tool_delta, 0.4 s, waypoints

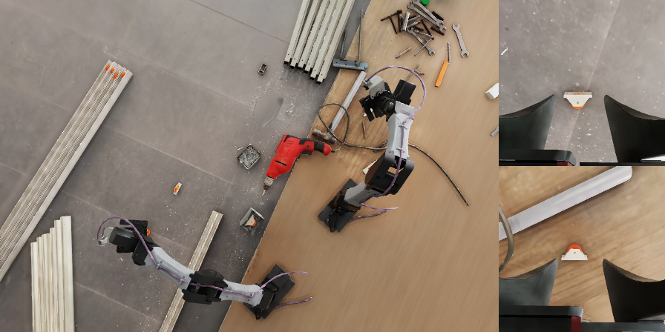R 488 1380 301, -22 87 44, 81 -8 58, 70. L -453 1413 -208, -53 84 8, 12 -2 99, 73. Camera 1449, 0 100 4, 100 0 0

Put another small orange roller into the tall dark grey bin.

R487497505501497503501 L500500500500500500499
